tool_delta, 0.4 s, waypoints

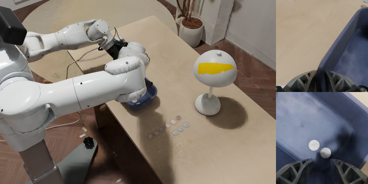R -6 1018 917, 5 99 15, 96 0 -29, 32. L -28 1039 1101, 65 71 -28, -36 -4 -93, 11. Camera 1086, 0 74 67, 100 0 0

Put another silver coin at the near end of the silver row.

R506486528500500499499 L500500500500500500493
